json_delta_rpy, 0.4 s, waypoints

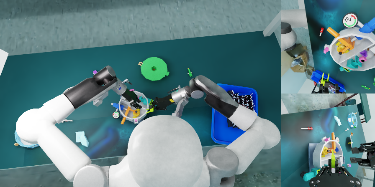R 331 -26 197, -12 80 -59, 36 59 73, 8. L 349 44 232, -29 -53 -79, 92 6 -38, 34. Camera 8 51 1260, 36 -2 -93, -9 -100 -1

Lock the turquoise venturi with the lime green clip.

{"right": {"position": {"x": 33.7, "y": -1.8, "z": 3.4}, "rotation": {"roll": -27.0, "pitch": -3.1, "yaw": -3.0}, "grip": 0.00}, "left": {"position": {"x": 82.6, "y": 53.0, "z": -5.9}, "rotation": {"roll": 1.6, "pitch": 2.4, "yaw": 26.9}, "grip": 0.51}}
